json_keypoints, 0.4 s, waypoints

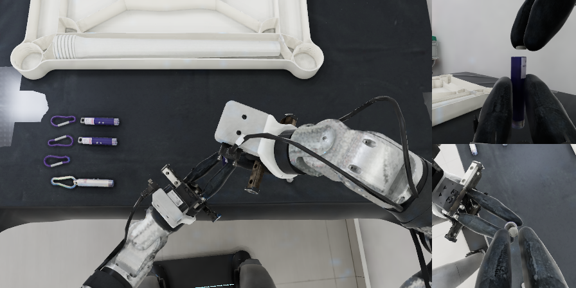R 278 -65 174, 23 52 -82, 91 -41 0, 8. L 277 -50 134, 55 -76 35, -81 -59 1, 12. Camera 149 -8 719, 26 -5 -96, -11 -99 3
{"right": {"points": [250.5, -127.2, 272.7, 265.9, -59.0, 174.2, 291.0, -70.3, 174.2]}, "left": {"points": [210.8, 41.4, 92.7, 264.3, -58.7, 134.5, 289.9, -40.3, 134.3]}}

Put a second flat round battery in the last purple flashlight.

{"right": {"points": [251.5, -124.0, 269.5, 267.5, -55.9, 171.2, 290.4, -65.9, 171.2]}, "left": {"points": [211.2, 41.2, 93.0, 269.2, -55.7, 135.0, 285.4, -44.0, 134.8]}}
